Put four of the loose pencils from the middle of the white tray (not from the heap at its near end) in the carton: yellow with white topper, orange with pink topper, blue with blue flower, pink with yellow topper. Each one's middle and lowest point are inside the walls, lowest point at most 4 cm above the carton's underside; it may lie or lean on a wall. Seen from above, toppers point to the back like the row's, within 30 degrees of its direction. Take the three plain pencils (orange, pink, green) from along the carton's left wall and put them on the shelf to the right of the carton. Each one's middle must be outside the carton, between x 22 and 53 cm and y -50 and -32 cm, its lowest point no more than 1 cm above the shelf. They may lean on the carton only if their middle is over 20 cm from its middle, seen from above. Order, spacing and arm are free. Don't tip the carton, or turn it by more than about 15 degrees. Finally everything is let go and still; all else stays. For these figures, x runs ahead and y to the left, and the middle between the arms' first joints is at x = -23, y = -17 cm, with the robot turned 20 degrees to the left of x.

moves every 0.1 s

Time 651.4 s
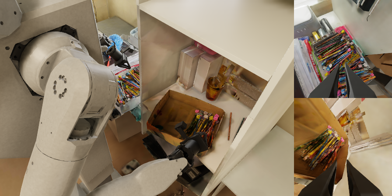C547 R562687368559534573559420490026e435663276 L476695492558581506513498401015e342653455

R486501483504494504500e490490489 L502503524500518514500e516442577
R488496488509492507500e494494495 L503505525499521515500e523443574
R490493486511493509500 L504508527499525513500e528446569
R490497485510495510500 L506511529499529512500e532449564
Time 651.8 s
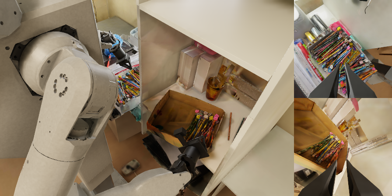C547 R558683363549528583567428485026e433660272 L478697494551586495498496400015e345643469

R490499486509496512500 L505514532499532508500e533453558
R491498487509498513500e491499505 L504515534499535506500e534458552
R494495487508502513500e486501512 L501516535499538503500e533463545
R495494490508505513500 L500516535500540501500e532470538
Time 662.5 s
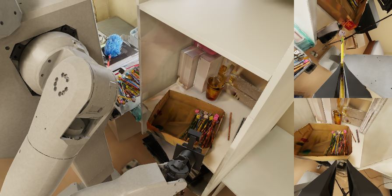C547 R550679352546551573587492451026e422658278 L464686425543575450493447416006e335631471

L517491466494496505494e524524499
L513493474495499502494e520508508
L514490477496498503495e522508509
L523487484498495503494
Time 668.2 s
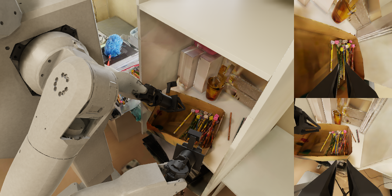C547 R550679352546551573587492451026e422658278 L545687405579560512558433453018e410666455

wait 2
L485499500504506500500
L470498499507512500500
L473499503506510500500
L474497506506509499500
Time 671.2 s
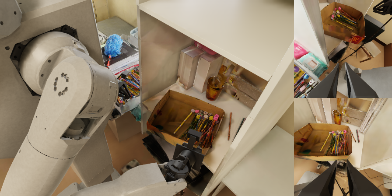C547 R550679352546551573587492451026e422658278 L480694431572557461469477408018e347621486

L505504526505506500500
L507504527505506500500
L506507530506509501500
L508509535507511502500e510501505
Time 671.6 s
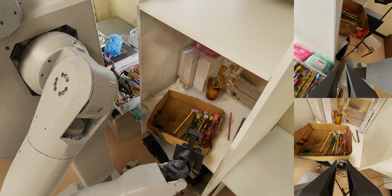C547 R550679352546551573587492451026e422658278 L481698442566562457458483411018e349619488

L509506529506506501500e507503502
L509505524504506501500
L504510523504510503500
L508511531506512503500
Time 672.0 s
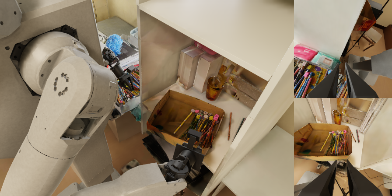C547 R550679352546551573587492451026e422658278 L483702452558567453448486416018e353620490

L511503529506506500500
L512501527505506500500
L509505525505510501500
L510510531506512502500
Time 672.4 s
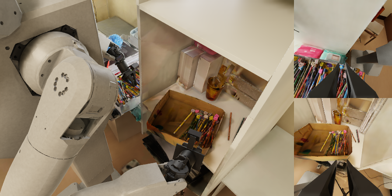C547 R550679352546551573587492451026e422658278 L485705464551571452439491422018e359619493

L511504525505506500500
L512503523504506500500
L510507525505510500500
L511511531506511501500
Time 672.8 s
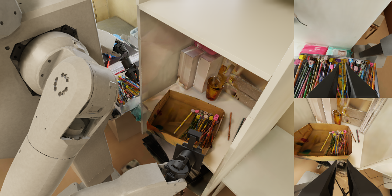C547 R550679352546551573587492451026e422658278 L488708475545575452430496429018e365620494

L510505524505506500500e515506501
L508508514503504500500e512509499
L505515507501504500500
L500521502500505501500
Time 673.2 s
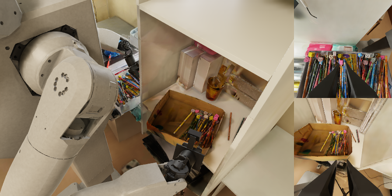C547 R550679352546551573587492451026e422658278 L491712482542578453426499433018e370622495

L501517503501503501500
L502507502
L502505500
L502506498
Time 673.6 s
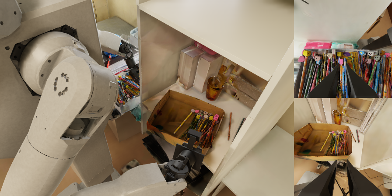C547 R550679352546551573587492451026e422658278 L491716483541578453425499434018e372623495

L502508498
L501508497
L501508498
L501508499
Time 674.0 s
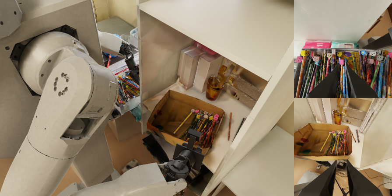C547 R550679352546551573587492451026e422658278 L491718483541578453425499434018e374625494

L501507498
L501504497
L501501497
hold
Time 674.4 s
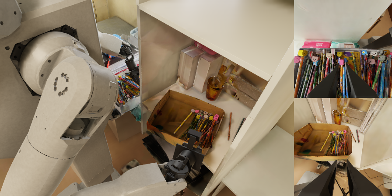C547 R550679352546551573587492451026e422658278 L491720483541578453425499434018e374625494

hold
L502502499500502499500
L503505500500503499500
L502507500
L501508499
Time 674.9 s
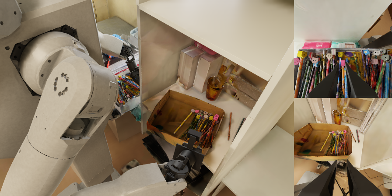C547 R550679352546551573587492451026e422658278 L492721483541578452424500436018e376626494

L500508499
L499509499
L498509499
L500509499
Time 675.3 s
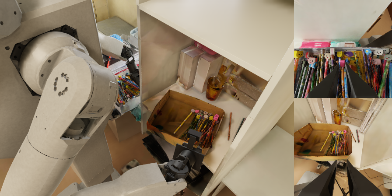C547 R550679352546551573587492451026e422658278 L492724483540578452423500436018e377628493

L500505499500501500483
L500502499500501500483
L500500500500500500489
L500500500500500500489
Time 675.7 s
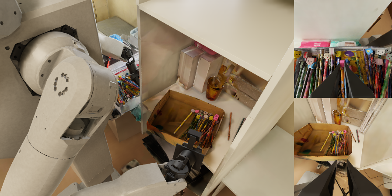C547 R550679352546551573587492451026e422658278 L492725483540578452423500436012e377628493

L500500499500500500489
L500496499498500498490
L500491498495500496490
L500489496494500496490
L501488495494500496490
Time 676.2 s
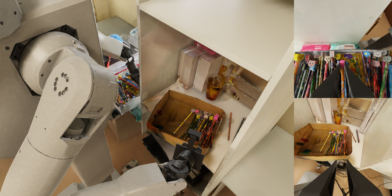C547 R550679352546551573587492451026e422658278 L493723482543573447423500437012e376628493

L504487491493500495490
L507486488492499494490e495506495
L509487486493499495490e496508495
L509489482493500495490
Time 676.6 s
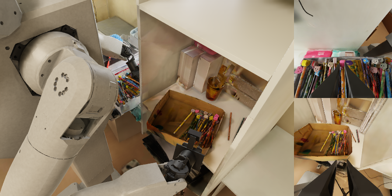C547 R550679352546551573587492451026e422658278 L496717479550565442424501435012e375630491

L510489479494501496490
L511489480495500496490
L511490484496500497490
L507479488497500498490
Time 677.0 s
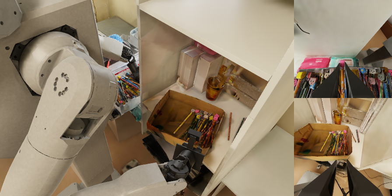C547 R550679352546551573587492451026e422658278 L499713471551559438423500436012e375631491

L502468490
L501475494
L500489504
L500499506
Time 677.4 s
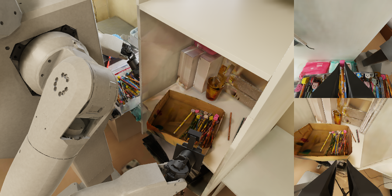C547 R550679352546551573587492451026e422658278 L500705468552557437422500437012e373629492

L500499502
hold
hold
L487490491497494502490
L474481481494489504490
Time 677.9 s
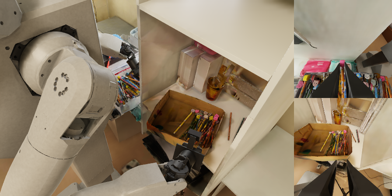C547 R550679352546551573587492451026e422658278 L499703467555557439427498432012e370628492

L465479475492489505490
L467484479493489506490
L472485480494490505490
L476483478493490504490
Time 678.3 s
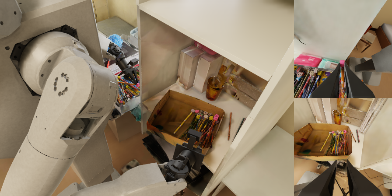C547 R550679352546551573587492451026e422658278 L488696459560555442439485422012e355622490

L477481474492490504490
L479485476493491504490e472492490
L480487474493491504490e474494490
L482488470492489504490
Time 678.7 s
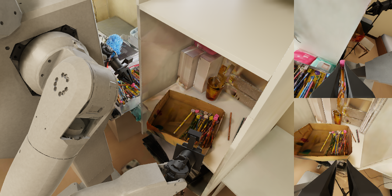C547 R550679352546551573587492451026e422658278 L482689450566552446452475416012e345619487

L482491470492491505490
L486491468492492505490
L491490467491491504490
L493491469492492504490
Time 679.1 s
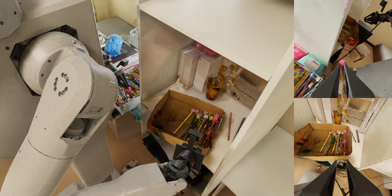C547 R550679352546551573587492451026e422658278 L477685438570550449465462414012e340617484

L496493466491493504490
L501494464491493504490
L503494462491493504490
L507494458490493504490
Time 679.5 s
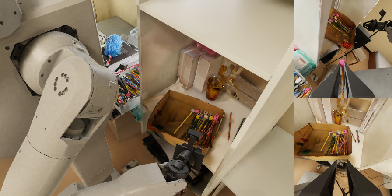C547 R550679352546551573587492451026e422658278 L478683426573549452478451416012e340621482

L510494459490493504490e508528488
L511494461490493504490e509531487
L514494461490492505490
L517493461489491506490
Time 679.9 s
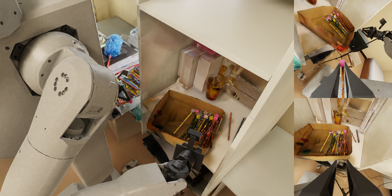C547 R550679352546551573587492451026e422658278 L483682412575549455492440421012e344632478

L518491468491493504490
L523489472492492504490
L529489477492490505490
L527488480493492504490
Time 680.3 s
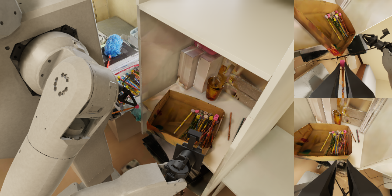C547 R550679352546551573587492451026e422658278 L491679403576551460507432427012e353643474

L529487483493492504490e527533481
L533489489494490506490e531534479
L532490490494491505490
L533492489494491503490
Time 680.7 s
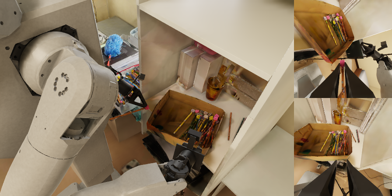C547 R550679352546551573587492451026e422658278 L503675398577554465521427435012e365655467

L537494499496488502490
L537496503497488502490
L536498503497488501490
L537500506498487500490
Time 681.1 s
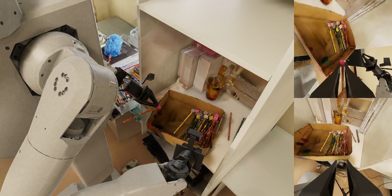C547 R550679352546551573587492451026e422658278 L516675400580555477535426443012e377663460

L534501508499488500490e526519477
L532504510501487500490e525517477
L533506512502486499490
L528508508501489499490
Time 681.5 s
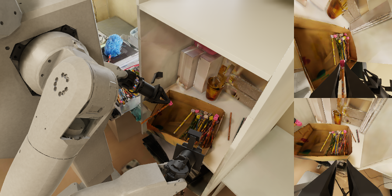C547 R550679352546551573587492451026e422658278 L529677406583555493545427449012e387669453

L528509511502488499490
L529510515504486499490
L526509514503488499490
L527511511502489499490
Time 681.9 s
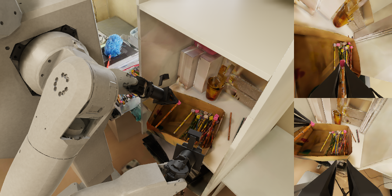C547 R550679352546551573587492451026e422658278 L539682412583555509553428454012e395673446

L527515514503487500490e522511473
L527515514504488500490e522510471
L521521508502491500490
L515529505501494500490
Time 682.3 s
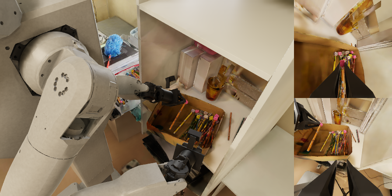C547 R550679352546551573587492451026e422658278 L549688417581554524559430459012e403676437

L508530504500497500490
L502529504e495506483
L500521502e494506484
L498518498
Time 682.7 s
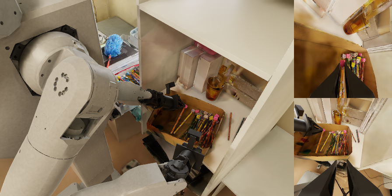C547 R550679352546551573587492451026e422658278 L549700420579555526561431461012e402677433

L500513495
L502508499
L501504500501500499514
L501500501501499499513e499502494
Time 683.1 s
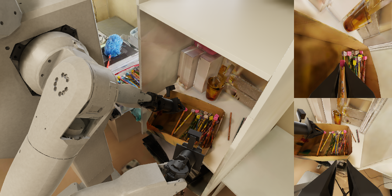C547 R550679352546551573587492451026e422658278 L549702418580554525560431460017e401678432

L501499501501499500511e499502495
hold
hold
hold
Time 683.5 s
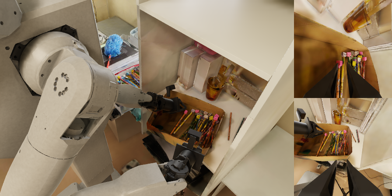C547 R550679352546551573587492451026e422658278 L550702418580554526560430460023e401678430

hold
L500493500
L500486500
L500477499
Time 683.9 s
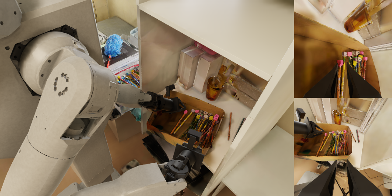C547 R550679352546551573587492451026e422658278 L549701418579556526561432461023e402678430

L500471498e500502493
L500462499e501503490
L500457498
L499473492
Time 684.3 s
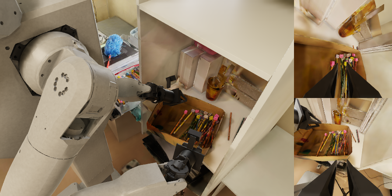C547 R550679352546551573587492451026e422658278 L549686419579554527561431460023e403678429

L501489495e501501495
hold
hold
hold
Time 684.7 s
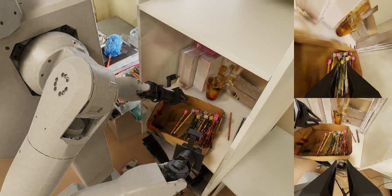C547 R550679352546551573587492451026e422658278 L549684417580554526560430460023e403679428

hold
hold
L489501497502507502500
L477501493505515504500
L469503496507518505500
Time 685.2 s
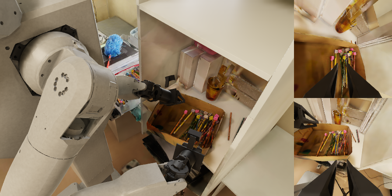C547 R550679352546551573587492451026e422658278 L544686415580557518557435450023e398678432

L468502498508517504500e469495520
L470499498508517503500e470495516
L468501495507517503500
L466503490507518504500
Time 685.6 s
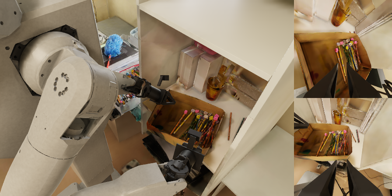C547 R550679352546551573587492451026e422658278 L532685412581559504544444430023e387675440

L465503496508517503500
L466501500509517502500e469486524
L465500500509517501500e469485522
L463502500509516501500
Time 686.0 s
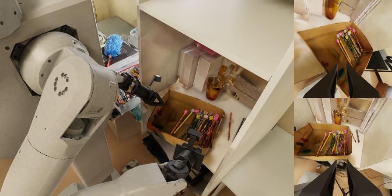C547 R550679352546551573587492451026e422658278 L519685410579561491527453416023e376669450

L459505497508517501500
L472504501506511501500
L475502507506508501500
L472499504506510499500
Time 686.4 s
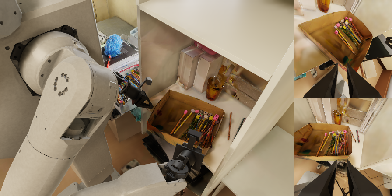C547 R550679352546551573587492451026e422658278 L507687409576563483512460409023e365662458

L466501503506512500500e470478517
L463507511507511502500e468474518
L464507513506511502500
L465507513506511502500
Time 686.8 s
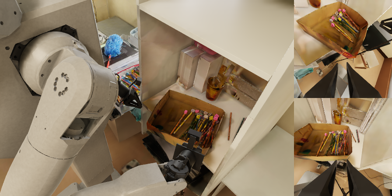C547 R550679352546551573587492451026e422658278 L493689411572565475497467406023e355652465

L467508522508511502500
L471507525508512502500
L475506525507510502500
L477507529507510502500
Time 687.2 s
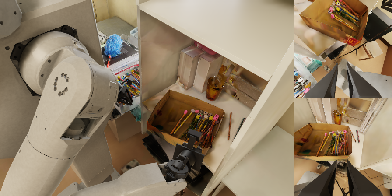C547 R550679352546551573587492451026e422658278 L482692418566569470482476405023e346639474

L477508530507511502500
L480508531507510503500
L482509536508509503496
L484510536508510503500
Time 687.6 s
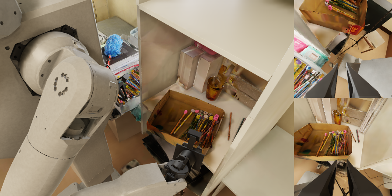C547 R550679352546551573587492451026e422658278 L474695428558574466467483407021e342629479

L485509535508510503500
L489508537509510504500
L492508539509510505500
L497507535508508504500
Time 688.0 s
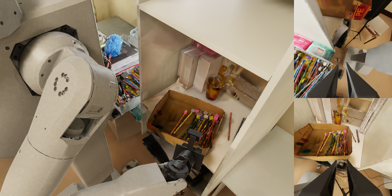C547 R550679352546551573587492451026e422658278 L469699441548581466454490412019e342622483

L503506535508508504500
L505508535509510507500
L507505530508508505500
L517502530508506505500
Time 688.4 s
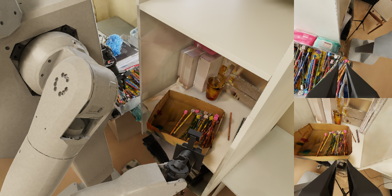C547 R550679352546551573587492451026e422658278 L469704454537588471445495417019e348621487

L518505529508507508500
L519504522507507507500
L526501525508506505500
L526503526509506508500
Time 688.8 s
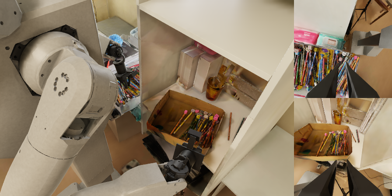C547 R550679352546551573587492451026e422658278 L475707463523595477437496422019e359623491

L525502524508505507500
L530501523509505506500
L527505525509506508500
L525504523508505507500
